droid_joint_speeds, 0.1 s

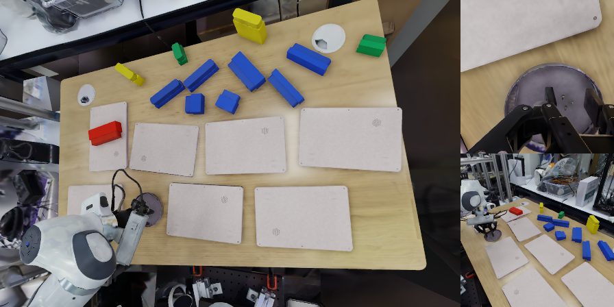R joints 12 5 29 -154 -8 158 -23, 296 273 38, -2 -3 -100, -95 32 1, 37. Camera 459 -199 700, 9 28 -95, 7 -96 -28

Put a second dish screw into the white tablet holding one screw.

[0.00, -0.01, -0.01, 0.00, -0.03, 0.00, 0.04, 0.58]
